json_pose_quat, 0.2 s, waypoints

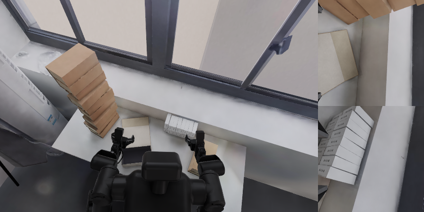R 367 -220 225, 81 8 -58, 10 -99 1, 72. L 359 235 221, 81 -9 -58, -13 -99 -4, 107. Camera -84 15 1325, 52 0 -85, 5 -100 3
{"right": {"position": [0.367, -0.220, 0.225], "rotation": [0.019, -0.886, -0.048, -0.461], "gripper": 0.072}, "left": {"position": [0.359, 0.235, 0.221], "rotation": [0.013, 0.885, -0.068, 0.461], "gripper": 0.107}}

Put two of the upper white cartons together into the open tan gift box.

{"right": {"position": [0.377, -0.195, 0.218], "rotation": [0.010, -0.895, -0.023, -0.445]}}
